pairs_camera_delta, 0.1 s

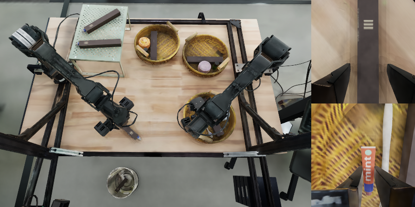R 199 81 843, -1 25 97, 92 -37 11, 14. L -155 92 840, 27 54 80, -66 71 -26, 45. Camera 854, 0 -34 -94

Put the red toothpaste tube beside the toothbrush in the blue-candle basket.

R: position x=+0 y=+3 z=+8 rotation rx=+0.0 ry=+0.3 rz=-0.3 grip=-5 | L: position x=+0 y=+4 z=+11 rotation rx=+0.1 ry=-0.2 rz=-0.2 grip=-1
